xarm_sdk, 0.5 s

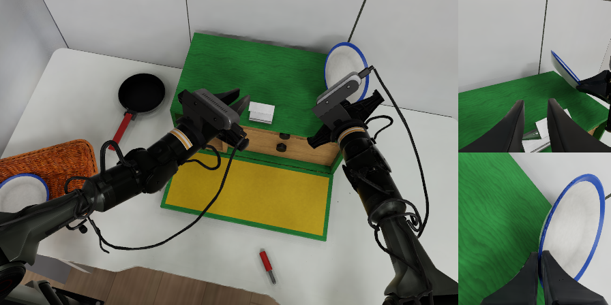R 506 -176 264, 87 21 -45, 46 -65 60, 3. L 422 15 345, 83 -55 -12, -54 -84 9, 19. Camera 12 -48 990, 42 8 -91, 20 -98 0
right.set_servo_cartesian([506.5, -175.7, 263.8, 126.6, -41.5, 77.3])
right.set_gripper_position(28)
left.set_servo_cartesian([422.2, 15.0, 345.4, 141.9, -81.5, 5.0])
left.set_gripper_position(166)

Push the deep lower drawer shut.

right.set_servo_cartesian([495.6, -115.7, 335.0, 117.4, -53.7, 89.1])
right.set_gripper_position(0)
left.set_servo_cartesian([430.3, 67.5, 316.9, 168.0, -77.4, -16.7])
left.set_gripper_position(178)
